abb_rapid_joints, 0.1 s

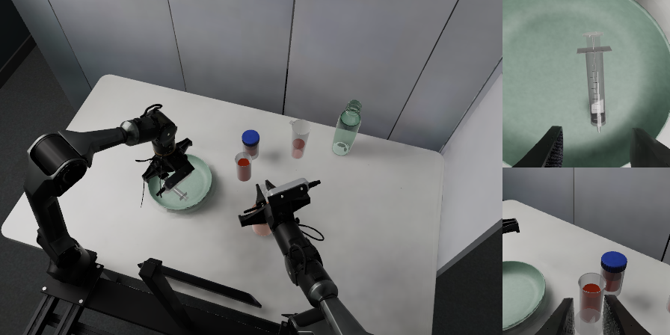R joints 37 55 -18 1 -16 -2, 247 -124 261, 78 57 -27, 59 -80 2, 17. L joints -27 105 -69 1 58 88, 302 158 106, 2 5 -100, -91 41 0, 37. Camera -209 -231 1119, 50 15 -85, 29 -96 0
T_ROB_R: MoveAbsJ [36.8,54.7,-17.6,1.2,-16.4,-2.0], vmax, fine, tool0;
T_ROB_R: g_MoveTo 16.7;
T_ROB_L: MoveAbsJ [-26.9,105.4,-68.6,0.8,58.1,87.6], vmax, fine, tool0;
T_ROB_L: g_MoveTo 37.3;

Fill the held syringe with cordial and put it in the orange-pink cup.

T_ROB_R: MoveAbsJ [37.0,61.8,-16.6,-0.5,-20.9,-2.0], vmax, fine, tool0;
T_ROB_R: g_MoveTo 0.0;
T_ROB_L: MoveAbsJ [-33.1,110.4,-65.0,7.5,51.6,76.6], vmax, fine, tool0;
T_ROB_L: g_MoveTo 38.5;
